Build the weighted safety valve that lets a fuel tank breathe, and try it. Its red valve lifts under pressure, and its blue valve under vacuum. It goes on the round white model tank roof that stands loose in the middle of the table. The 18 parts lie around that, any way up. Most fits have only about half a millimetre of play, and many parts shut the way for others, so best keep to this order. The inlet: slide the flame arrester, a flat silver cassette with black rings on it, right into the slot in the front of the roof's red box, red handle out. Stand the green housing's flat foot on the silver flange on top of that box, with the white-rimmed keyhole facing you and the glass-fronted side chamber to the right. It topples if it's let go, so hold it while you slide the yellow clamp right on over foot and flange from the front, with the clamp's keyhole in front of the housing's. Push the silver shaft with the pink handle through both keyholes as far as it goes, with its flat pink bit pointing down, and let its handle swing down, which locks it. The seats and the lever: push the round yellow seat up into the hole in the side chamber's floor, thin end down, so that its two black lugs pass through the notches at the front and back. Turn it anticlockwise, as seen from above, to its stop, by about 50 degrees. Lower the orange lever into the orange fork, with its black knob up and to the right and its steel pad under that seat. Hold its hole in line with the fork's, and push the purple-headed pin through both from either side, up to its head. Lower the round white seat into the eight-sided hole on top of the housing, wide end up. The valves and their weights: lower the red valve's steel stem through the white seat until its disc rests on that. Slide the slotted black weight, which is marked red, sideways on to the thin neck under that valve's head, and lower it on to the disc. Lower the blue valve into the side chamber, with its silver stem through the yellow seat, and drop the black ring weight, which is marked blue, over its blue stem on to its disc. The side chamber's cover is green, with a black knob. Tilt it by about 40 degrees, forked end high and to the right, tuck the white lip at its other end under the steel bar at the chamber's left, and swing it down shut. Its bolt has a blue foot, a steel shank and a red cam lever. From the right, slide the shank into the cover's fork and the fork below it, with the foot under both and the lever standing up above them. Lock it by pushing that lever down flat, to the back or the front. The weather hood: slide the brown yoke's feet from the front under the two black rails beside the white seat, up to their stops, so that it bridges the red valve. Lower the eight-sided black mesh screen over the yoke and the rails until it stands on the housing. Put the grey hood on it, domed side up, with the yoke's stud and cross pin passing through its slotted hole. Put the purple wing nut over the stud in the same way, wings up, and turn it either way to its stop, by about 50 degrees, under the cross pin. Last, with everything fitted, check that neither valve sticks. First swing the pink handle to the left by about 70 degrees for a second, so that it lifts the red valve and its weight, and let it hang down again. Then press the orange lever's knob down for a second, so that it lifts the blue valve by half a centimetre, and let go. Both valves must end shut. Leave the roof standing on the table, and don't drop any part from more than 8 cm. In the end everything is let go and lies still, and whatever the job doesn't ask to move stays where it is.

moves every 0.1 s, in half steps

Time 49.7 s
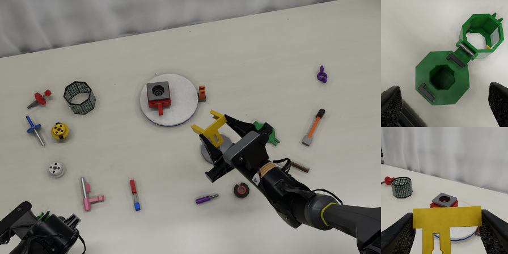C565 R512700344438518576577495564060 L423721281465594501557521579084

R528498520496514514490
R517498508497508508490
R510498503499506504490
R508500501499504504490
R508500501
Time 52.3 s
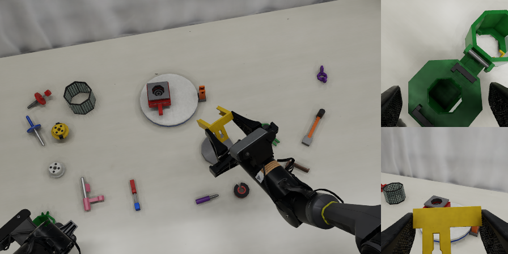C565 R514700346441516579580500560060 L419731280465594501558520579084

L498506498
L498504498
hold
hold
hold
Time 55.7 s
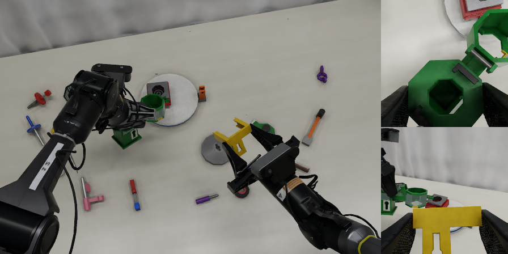C565 R522693335441517579580500559060 L463714356507597521599495489067

L575470629534566486490
L575470629540570489490
L575470629546572490490
L561476601540558491490
L545482573533542492490
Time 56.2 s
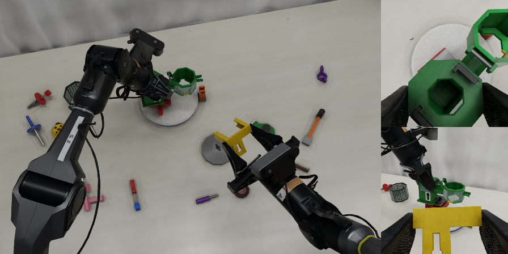C565 R522693335441517579580500559060 L477716379525591532583497444067

L527484540521522493490
L515484524515510494490
L508484515511502493490
L506482513509500493490
L507484511507500495490
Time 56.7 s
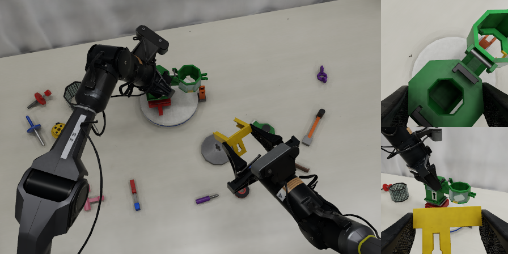C565 R522693335441517579580500559060 L479717382529589535579499439067

L505482509507500495490
L505482509507500495490
L505482509507500495490
L505484507505500495490
L503484504
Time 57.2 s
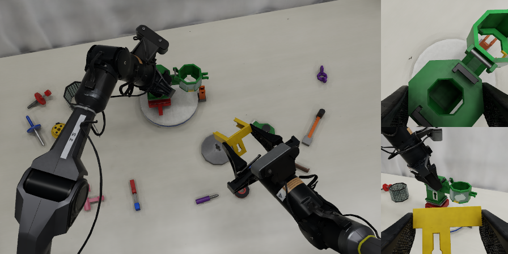C565 R522693335441517579580500559060 L479716383530588536579498438067

L501486504
L501488504
L500488502
L500490502
L500490502
L500492500
L500492500
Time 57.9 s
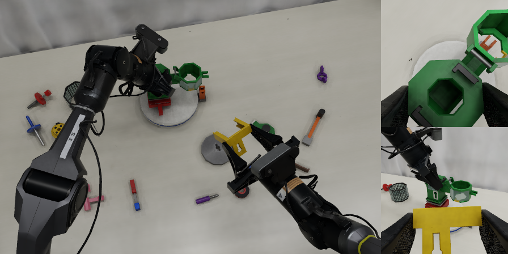C565 R522693335441517579580500559060 L479716383531588537579498438067

L502492500
L502494500
hold
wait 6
L501502496
L501504494502500500490
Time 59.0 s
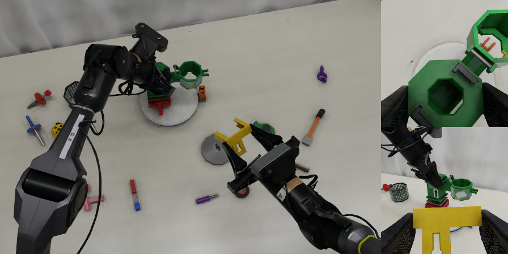C565 R522693335441517579580500559060 L479715383531587537579498438067

L501508494
L502512498
L502512500
L502508500
L502506500
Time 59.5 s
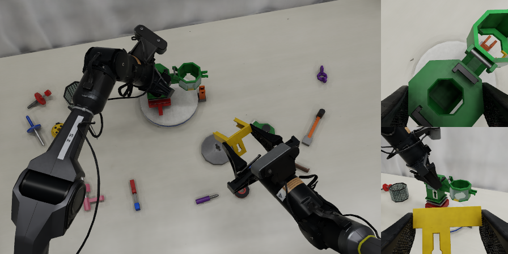C565 R522693335441517579580500559060 L479716383531587538579499439067

L502504500
L502504500
L502506500
L502504498
hold
hold
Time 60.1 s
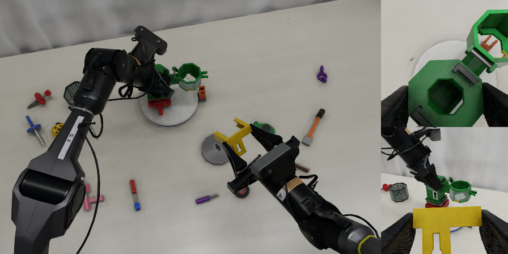C565 R522693335441517579580500559060 L479716383531587538579499439067

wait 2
L502500500
L504500501
L504506501
L504514501
L504516501
L502512498
L502508500
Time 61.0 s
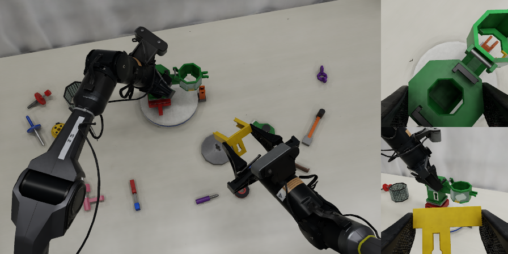C565 R522693335441517579580500559060 L479717383531587539579499439067

L500508500
L500508498
L500508498
L500508500
L500508500
L500506500
L500506500
L500506500
L500506500
L500504498
L500504500
L500504500
L500504500
L500504500
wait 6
R474500501506490489490
R450500499509478475490
R417500499516462456490
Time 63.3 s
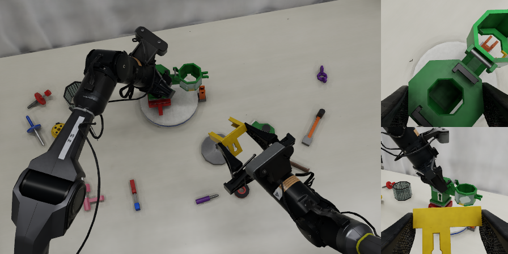C565 R518692335438518576576493564060 L479717383531587539579499439067

R396508496522452440490
R394516496530450429490
R402520497534450424490
R417524503539454422490
R428526509541456423490
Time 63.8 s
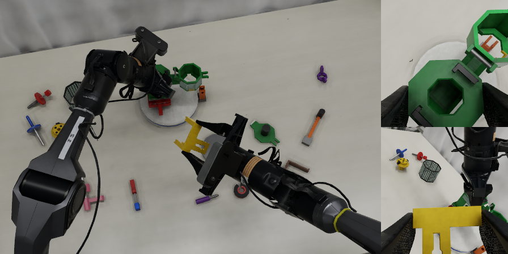C565 R498693334427536558537449578060 L479717383531587539579499439067

R441534516541462421490
R451538522543464421490
R462546529543468419490
R469552536545468419490
R476560541545470417490
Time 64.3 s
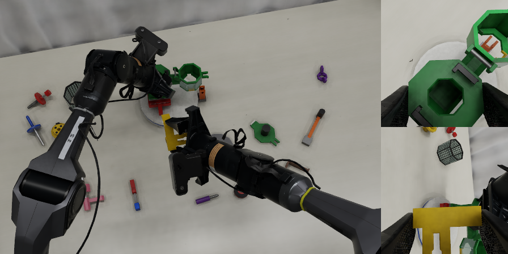C565 R488701339438556554481422560060 L479717383531587539579499439067

R484566546545472417490
R489570549546474415490
R495570552546476415490
R499570552546476415490
R501570553546476415490
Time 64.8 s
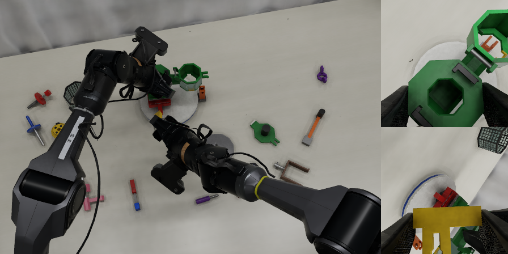C565 R485716347462568563429435527060 L479717383531587539579499439067

R499566552546476415490
R497558552547476418490
R496544548546478426490
R494532544543480433490
R489522539542482441490
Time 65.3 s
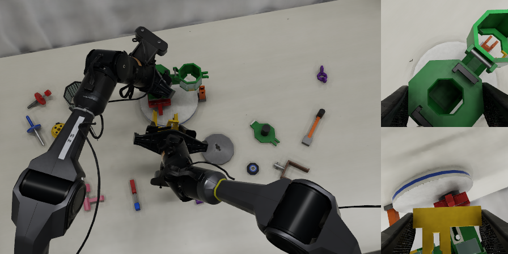C565 R483728355483562577403475498060 L479717383531587539579499439067

R485516536542482445490
R487508537534486458490
R491502539526492469490
R495496536516496484490
R500494532511500491490
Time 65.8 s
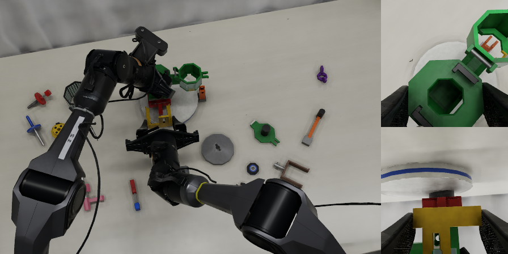C565 R480731360487552584401498485060 L479717383531587539579499439067

R505494525507502495490
R508496517505504495490
R508498513505504495490
R509500511504504497490
R509500511504504497490
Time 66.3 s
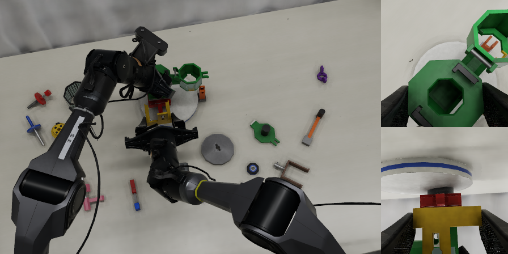C565 R480731361487551585401500485060 L479717383531587539579499439067

R509500511504504497490
R509498509
R507498507
R503496504
hold
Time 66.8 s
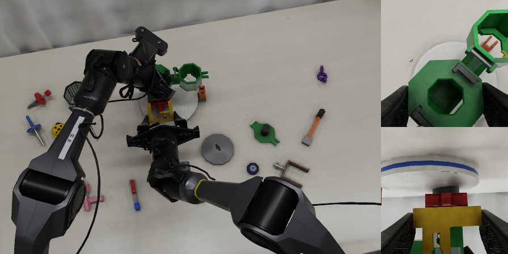C565 R481731362489550586401501487060 L479717383531587539579499439067

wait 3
R500496500500502502490
R502492502
R501496504
R503500506
R501500508
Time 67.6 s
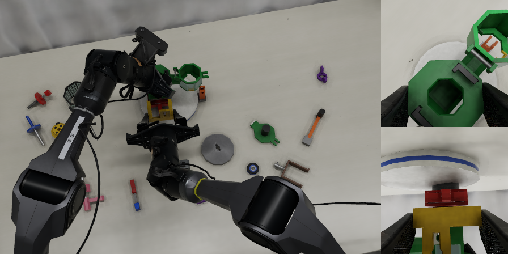C565 R481730364489549586401501487060 L479717383531587539579499439067

R501502508
R499502508
R499504508
R497504504
R500504502
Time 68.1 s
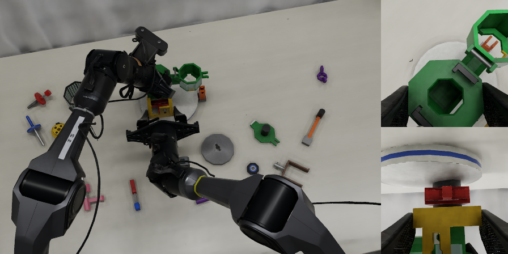C565 R481729365490549587401501487060 L479717383531587539579499439067

R500506500
R500506500
R500506500
R500504500
R500504500
R500504500
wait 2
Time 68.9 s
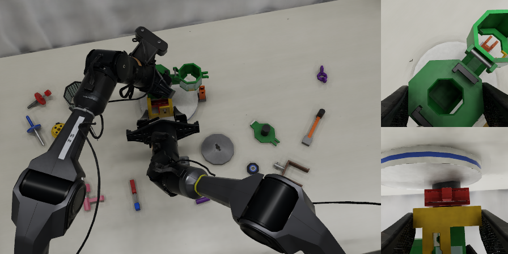C565 R481730365489550586401500487060 L479717383531587539579499439067

hold
hold
R496500497
R493500495502502498490
R496502501
R499500506
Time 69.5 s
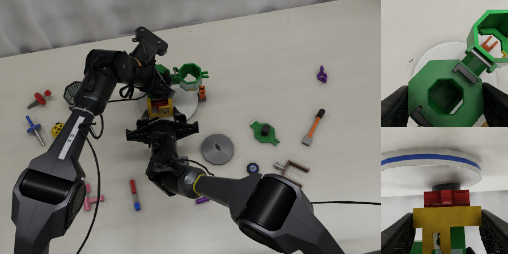C565 R481730366490550586401500488060 L479717383531587539579499439067

R499498504500500500490
R499498510
R498498514
R498500512
R498500512
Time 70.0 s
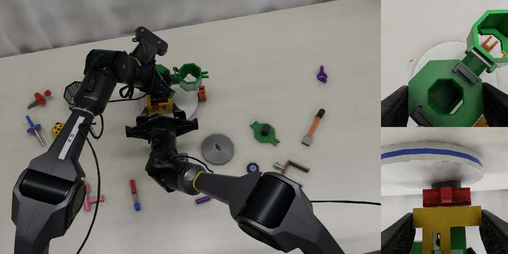C565 R480730368490550586401500488060 L479717383531587539579499439067

R498500514
R498500512
R498500514
R498500516
R498500514
